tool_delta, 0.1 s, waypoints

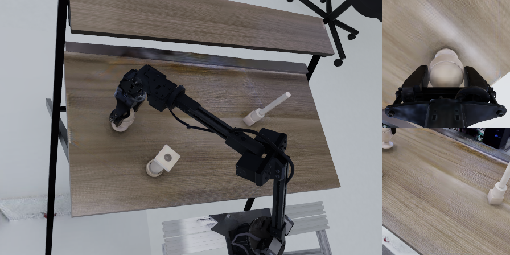R 150 710 352, 2 100 -2, -62 0 -79, 48. Camera 779, 37 83 41, 91 -41 0

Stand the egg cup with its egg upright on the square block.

R544507424500496499456
